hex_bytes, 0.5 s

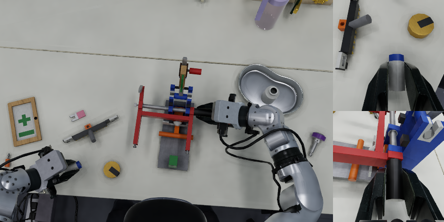R 84 850 254, -86 45 22, 12 -24 96, 18. L -227 888 126, 64 69 34, 48 0 -88, 18. Camera 925, 0 96 29, 100 0 0

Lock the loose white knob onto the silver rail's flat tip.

800800800800800800CED8387FC7E47FD83B84BFFF
